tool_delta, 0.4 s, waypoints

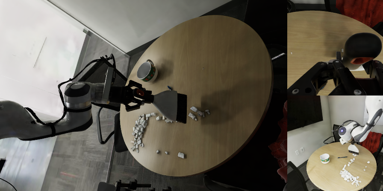R -444 511 368, 74 67 -9, -14 3 -99, 39. Camera 757, -59 64 48, 73 68 0

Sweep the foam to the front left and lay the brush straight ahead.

R587500600516493481461
